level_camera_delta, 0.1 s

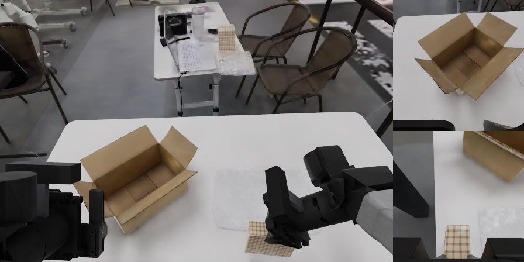R 140 528 219, -70 71 9, 11 -1 99, 22. L -217 437 192, 4 68 73, 100 0 -5, 74. Camera 655, -2 70 72, 100 3 0

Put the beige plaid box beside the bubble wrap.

R442504503499485500498 L500500500
